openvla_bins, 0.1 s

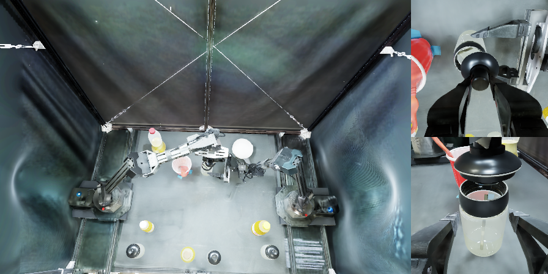R 22 158 1236, -99 -5 15, 11 -89 44, 62. L 23 119 1149, -2 44 90, 99 10 -3, 22. Camera 1250, 2 -44 -90

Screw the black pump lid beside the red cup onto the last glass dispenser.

128 128 128 128 128 128 174 128 128 128 128 128 128 0
